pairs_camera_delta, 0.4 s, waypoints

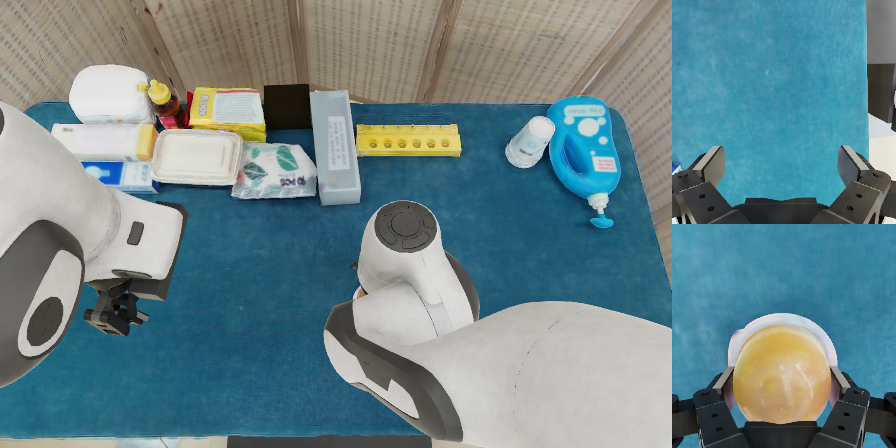R 74 132 790, -1 40 92, -12 91 -40, 65. L -235 71 557, -2 37 93, -12 92 -37, 85. Camera 853, 1 -36 -93

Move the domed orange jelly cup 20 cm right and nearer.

R: position x=+72 y=+16 z=-5 rotation rx=+2.3 ry=-0.2 rz=-0.3 grip=-40
